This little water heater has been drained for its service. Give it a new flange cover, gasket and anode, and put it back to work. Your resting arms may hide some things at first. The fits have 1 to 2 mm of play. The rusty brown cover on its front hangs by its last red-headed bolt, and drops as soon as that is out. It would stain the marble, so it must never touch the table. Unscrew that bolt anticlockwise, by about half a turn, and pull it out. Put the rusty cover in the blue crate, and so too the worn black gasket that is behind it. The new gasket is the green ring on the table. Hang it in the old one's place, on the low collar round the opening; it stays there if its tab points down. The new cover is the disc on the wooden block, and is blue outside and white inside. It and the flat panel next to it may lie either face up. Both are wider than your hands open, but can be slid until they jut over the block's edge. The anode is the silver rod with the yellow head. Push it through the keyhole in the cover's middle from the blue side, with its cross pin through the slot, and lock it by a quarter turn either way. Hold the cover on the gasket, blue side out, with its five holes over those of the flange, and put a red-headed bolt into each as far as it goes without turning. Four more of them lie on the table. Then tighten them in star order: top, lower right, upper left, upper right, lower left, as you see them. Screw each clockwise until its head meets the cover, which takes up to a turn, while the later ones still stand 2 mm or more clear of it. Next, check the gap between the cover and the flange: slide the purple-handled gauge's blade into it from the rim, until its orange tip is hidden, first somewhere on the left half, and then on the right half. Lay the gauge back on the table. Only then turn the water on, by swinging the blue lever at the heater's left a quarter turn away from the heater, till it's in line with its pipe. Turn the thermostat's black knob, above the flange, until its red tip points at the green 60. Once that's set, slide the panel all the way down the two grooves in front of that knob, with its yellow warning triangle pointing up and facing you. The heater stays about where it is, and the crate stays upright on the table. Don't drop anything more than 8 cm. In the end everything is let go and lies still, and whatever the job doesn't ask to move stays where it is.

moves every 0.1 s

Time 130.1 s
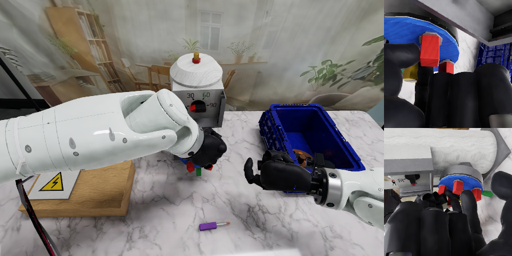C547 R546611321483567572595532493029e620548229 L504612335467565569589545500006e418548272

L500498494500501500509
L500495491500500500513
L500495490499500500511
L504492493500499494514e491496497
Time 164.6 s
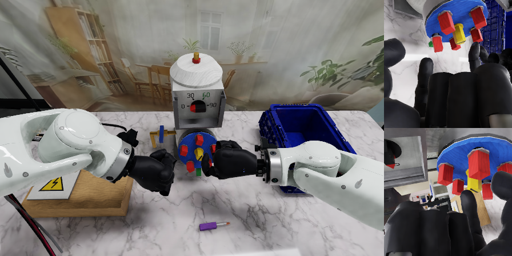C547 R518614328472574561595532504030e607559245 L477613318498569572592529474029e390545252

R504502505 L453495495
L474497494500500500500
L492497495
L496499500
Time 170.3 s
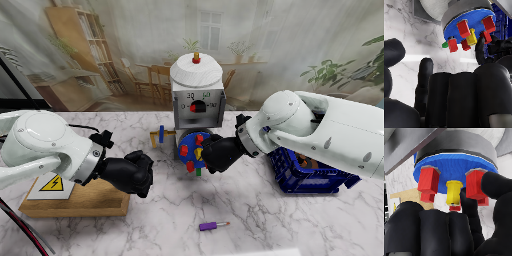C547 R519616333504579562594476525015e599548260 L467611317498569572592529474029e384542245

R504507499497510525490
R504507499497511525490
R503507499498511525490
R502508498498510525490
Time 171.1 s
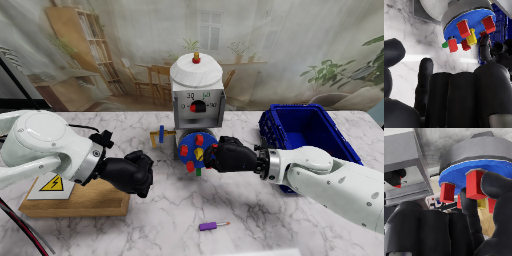C547 R518616334463568563587549498015e602564247 L467611317498569572592529474029e384542245

R500502499498507516490
R500500500499504512490
R500498499500501505518
R500497498501499499518
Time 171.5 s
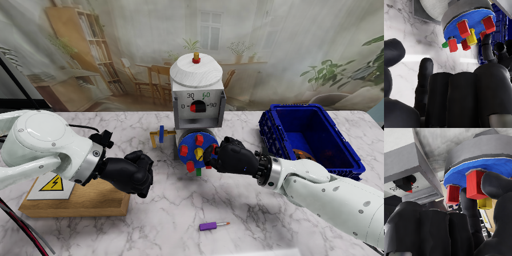C547 R517616333457564564579560493020e601568245 L467611317498569572592529474029e384542245

R499492494502497494512
R499489492503496491500
R498488491504491478500
R497489492504487466500
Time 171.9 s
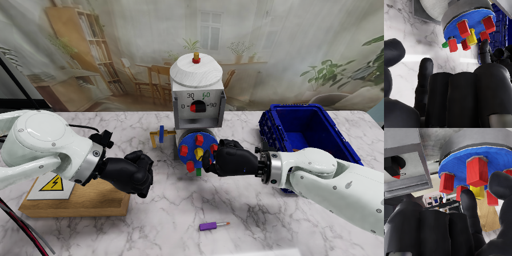C547 R517615330465570562590544501026e605563245 L467611317498569572592529474029e384542245

R496487499505485461500
R494492501505484458500
R496495502505483456500
R496497501504483456500e472475538
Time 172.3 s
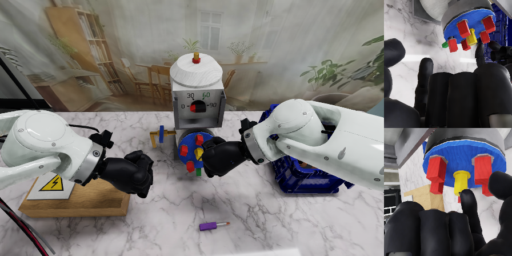C547 R518614330504578563593473527026e601548258 L467611317498569572592529474029e384542245

R499498501504485459500e467475537
R501499500503487462500
R506500501502491471500
R507500501501494480500
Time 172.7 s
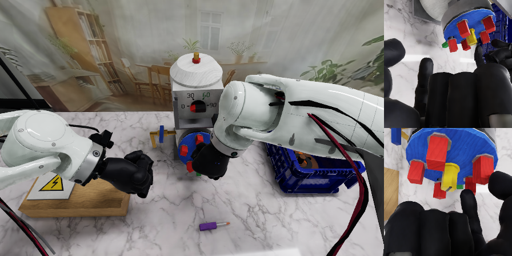C547 R518614329529567568564433538026e588539270 L467611317498569572592529474029e384542245

R507501501500498490500
R502500501
hold
hold
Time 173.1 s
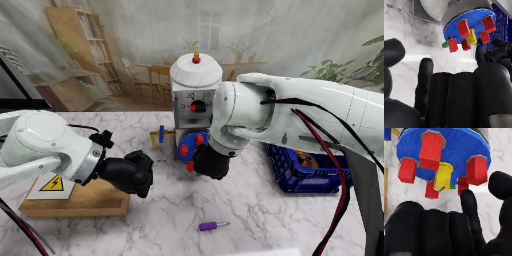C547 R519614330532565569559430539026e586537272 L467611317498569572592529474029e384542245

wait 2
R500502506
R500505512
R500504511
R500503508
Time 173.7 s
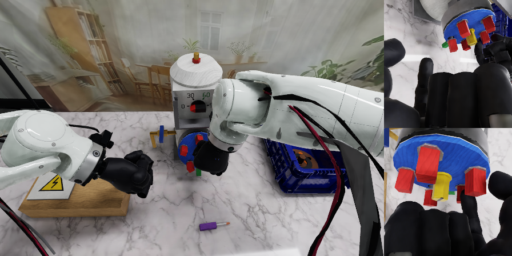C547 R520615333532565569560430539026e584537273 L467611317498569572592529474029e384542245

R499503503500500500490
R499502500500500500490
R500501499500500501478
R500501499500500501482
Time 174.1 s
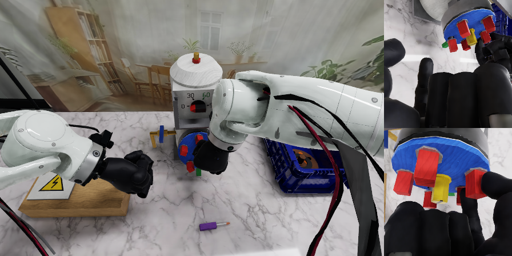C547 R520615334532565569560430539016e584538273 L467611317498569572592529474029e384542245

R501501499500502505488
R501501499499504509488
R502502499499506516488
R503503499498508520490
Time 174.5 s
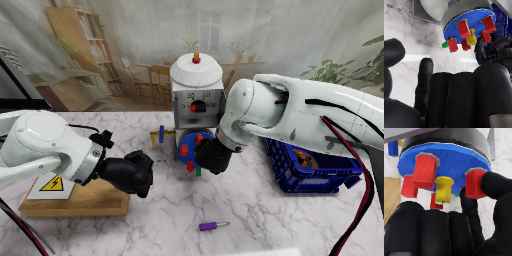C547 R519616334526570567571439536015e589541270 L467611317498569572592529474029e384542245

R503503499498510523490e525515480
R504504499498510524490
R504505499498510524490
R503505499498510524490
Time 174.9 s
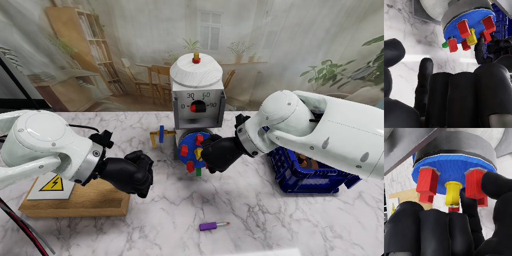C547 R519616334505578562593474525015e599548260 L467611317498569572592529474029e384542245

R502504499498509522490
R502504500498508521490
R501503500498506516490
R501503500499505512490
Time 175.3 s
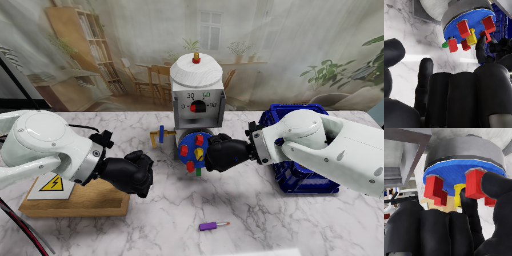C547 R518616334489579560599502516015e602554254 L467611317498569572592529474029e384542245

R501503500499505512490
R501504499499506514490
R501504500499506515490
R501504500498506515490
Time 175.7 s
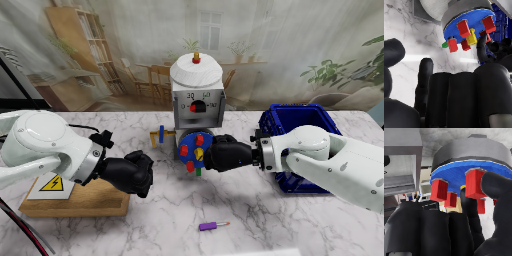C547 R518616334478576561597521509015e603558251 L467611317498569572592529474029e384542245

R501504500498506515490
R500500500500500500490
R500500500500500500490
R500499500500501503490
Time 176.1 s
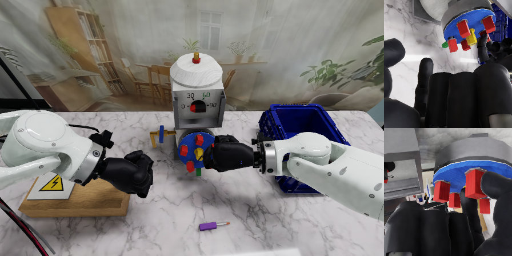C547 R518616334473575561595531505015e603560249 L467611317498569572592529474029e384542245

hold
hold
hold
R500500499500500501522 L510508496500496493500
R500499498500500501522 L521517492500491486500
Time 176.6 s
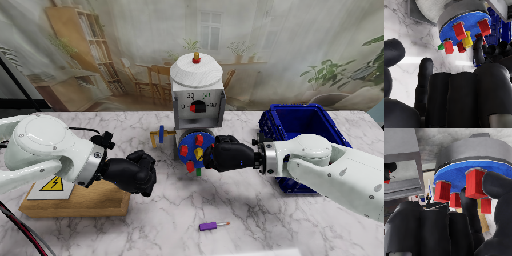C547 R518616334472574561595532505022e604560248 L470613317500568573595523479029e384545244

R503497490500500500512 L537527488499486478500
R506494483 L550529488499482471500
R529493478498499499500 L554531490498481470500
R550493477497499500500 L553531495498481471500
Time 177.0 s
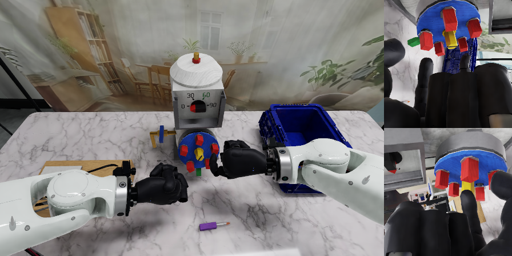C547 R526614327471575559595532506029e609557243 L490622315508565575598482505029e389559244

R562495485498501500500 L542526508500481471500
R559497489498502501500 L532523517501481471500
R541497494501502500500 L513514518501488484500
R523497496504501499500 L503506511500496496500
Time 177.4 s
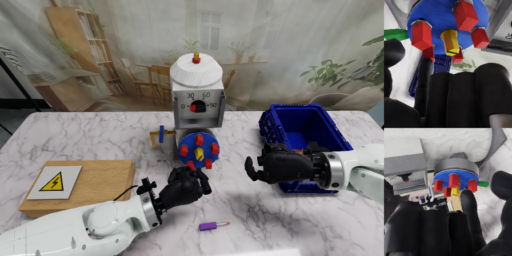C547 R547612323472575560595532504029e617551235 L500628321512560579585453523029e401574244

R506497496 L498498509e503505497
R501500498 L500498503e502504497
hold
hold
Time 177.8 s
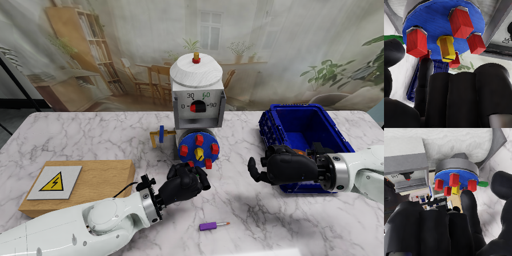C547 R548611322472574561595532504029e617550234 L499627323512560579585452523029e402575244

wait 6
L502503506
L503506512500500501500
L501505512
L499502510
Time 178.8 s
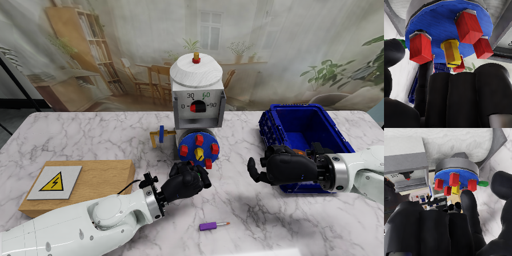C547 R547611322472574561595532505029e617550234 L500629325511560579585453524029e404576245

L499500506500500500487
L499498503500500500487
L500497502500501501478
L500497502501501501484
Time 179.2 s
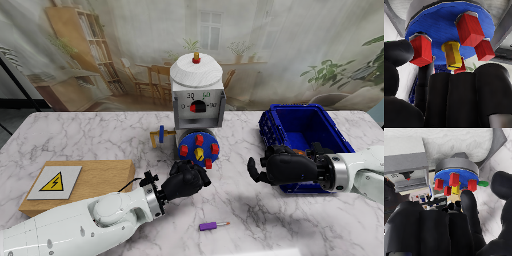C547 R547611322472574561595532505029e617550234 L500630326511561578586454523017e404575246

L499495503501502506488
L500493503501504510488
L500491504501508518488
L501491504501510524490
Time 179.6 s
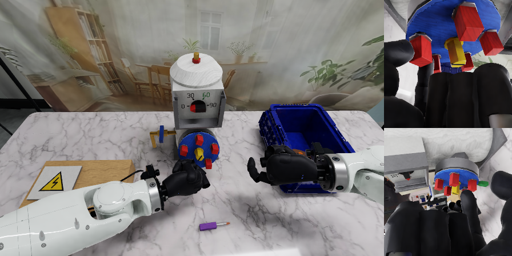C547 R547611322472574561595532505029e617550234 L500630326504564577595474516016e403570249

L501490505501511528490
L502490505501512530490
L503491505500512531490
L504492505500512531490
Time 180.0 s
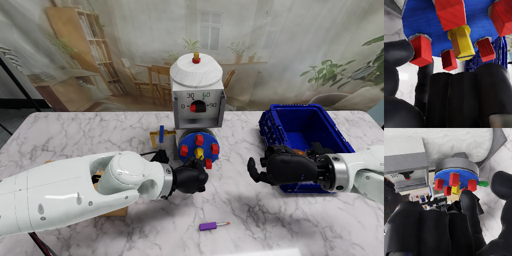C547 R547611322472574561595532505029e617550234 L499630326487564576598520500016e405560259

L503492505500513531490
L503493505500513531490
L502494505500511529490
L501495504500510527490
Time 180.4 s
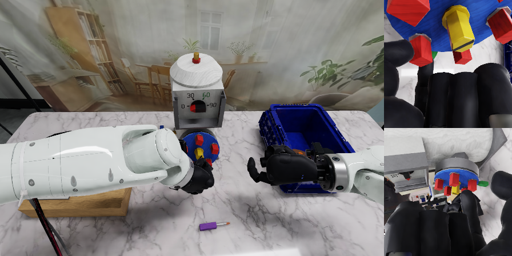C547 R547611322472574561595532505029e617550234 L498629327472557577578560484016e417551270

L500496503499508520490
L500497502499506514490
L499498499499502506517
L499499497499500499517
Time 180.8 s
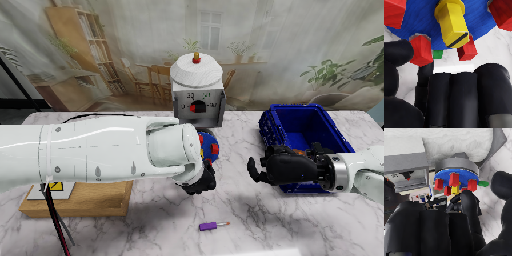C547 R547611322472574561595532505029e617550234 L498629327468553579566572478017e425546275

L498499491499497493511
L496500488499495490500
L495503487500490477500e461516479
L495504489502485466500e450525466
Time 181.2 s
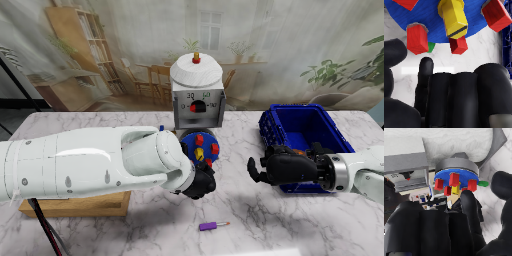C547 R547611322472574561595532505029e617550234 L498628323476560576585551487026e413551268

L491509493501482462500
L496511495501482459500
L497510498502482458500
L499511497502482458500
